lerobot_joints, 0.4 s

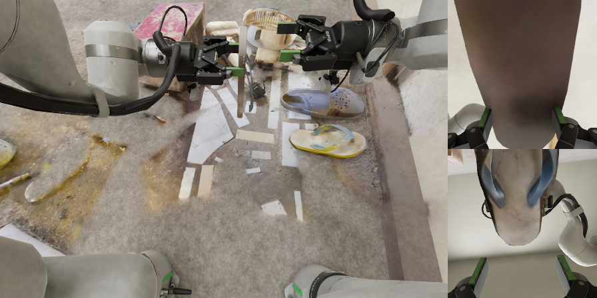R joints 8 4 -22 -129 81 80 52, 492 -70 381, -1 100 -2, -100 -1 6, 90. L joints 9 7 -4 -133 -87 88 -40, 492 3 331, 1 -100 1, 100 1 -3, 76. Camera 72 -2 700, 44 7 -90, 8 -100 -4
{"right_j1.pos": 8.4, "right_j2.pos": 4.0, "right_j3.pos": -22.0, "right_j4.pos": -128.7, "right_j5.pos": 80.8, "right_j6.pos": 79.6, "right_j7.pos": 52.0, "right_grip.pos": 99, "left_j1.pos": 8.6, "left_j2.pos": 7.3, "left_j3.pos": -4.2, "left_j4.pos": -132.5, "left_j5.pos": -86.7, "left_j6.pos": 87.8, "left_j7.pos": -39.8, "left_grip.pos": 84}

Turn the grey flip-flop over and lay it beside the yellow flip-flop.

{"right_j1.pos": 8.3, "right_j2.pos": 5.6, "right_j3.pos": -21.7, "right_j4.pos": -127.7, "right_j5.pos": 82.4, "right_j6.pos": 79.0, "right_j7.pos": 50.3, "right_grip.pos": 99, "left_j1.pos": 8.4, "left_j2.pos": 8.0, "left_j3.pos": -4.3, "left_j4.pos": -131.4, "left_j5.pos": -86.7, "left_j6.pos": 87.7, "left_j7.pos": -40.8, "left_grip.pos": 40}
